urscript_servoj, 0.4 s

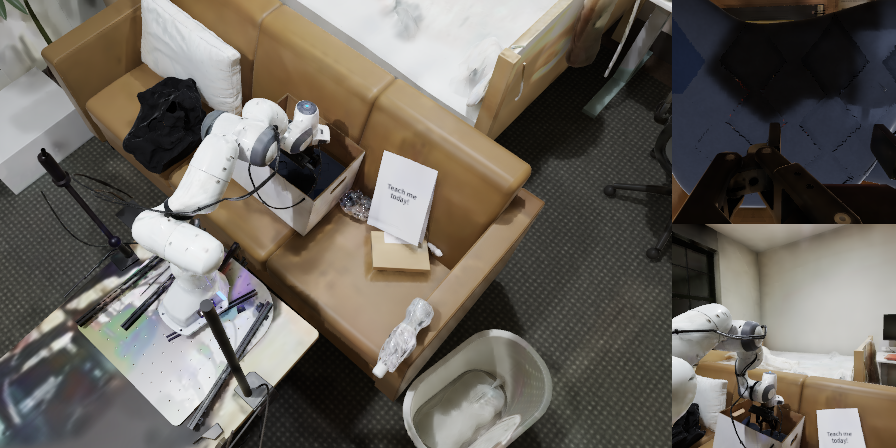R joints 12 65 2 -88 8 151 6, 632 164 160, -4 8 -100, -2 100 8, 69. Camera -217 -725 1993, 35 30 -89, 65 -76 0
servoj([0.2107, 1.1316, 0.0388, -1.5275, 0.1331, 2.6437, 0.1050])
rq_move(55)

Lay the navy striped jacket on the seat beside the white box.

servoj([0.2299, 1.2974, 0.0318, -1.3539, 0.1255, 2.6291, 0.0979])
rq_move(53)
